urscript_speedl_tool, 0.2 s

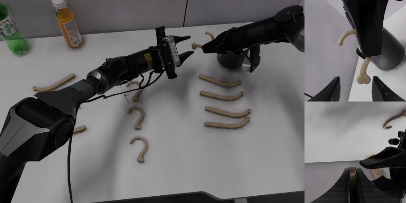R 158 583 497, -72 66 24, -59 -38 -72, 6. L 99 585 508, 84 16 52, 26 72 -64, 37. Camera 714, 0 87 49, 100 0 0

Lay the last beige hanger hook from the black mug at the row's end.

speedl(in_tool([0.000, 0.000, 0.000, 0.00, 0.00, 0.00]), a=5) # right
rq_move(255) # right
speedl(in_tool([-0.003, 0.002, 0.044, 0.01, -0.03, -0.01]), a=5) # left
rq_move(157) # left
